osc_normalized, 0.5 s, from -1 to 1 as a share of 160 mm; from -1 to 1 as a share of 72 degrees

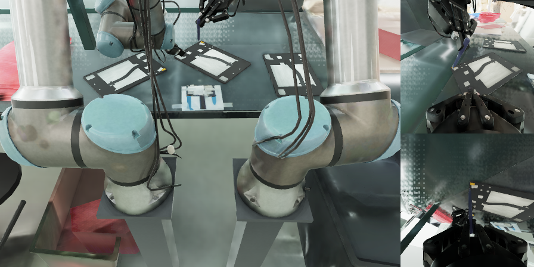R 611 23 113, -46 67 -59, -61 -72 -34, 11. L 564 93 20, 24 -68 -69, -94 -34 0, 0. Camera -334 1 562, 67 2 -74, 2 -100 0

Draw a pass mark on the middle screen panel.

[-0.165, -0.173, -0.013, -0.001, 0.000, -0.002, 0.99, 0.000, 0.000, 0.000, 0.000, 0.000, 0.000, 0.99]
